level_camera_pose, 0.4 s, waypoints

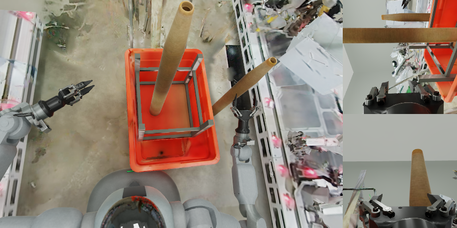R 512 860 386, -6 -47 88, 100 -1 7, 96. L -191 787 352, 80 0 60, 0 100 0, 43. Camera 1533, 16 94 29, 99 -17 0
R628715347494453588600499507096 L452697338580500560500600500043

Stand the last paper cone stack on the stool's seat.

R639726350502454589600500498097
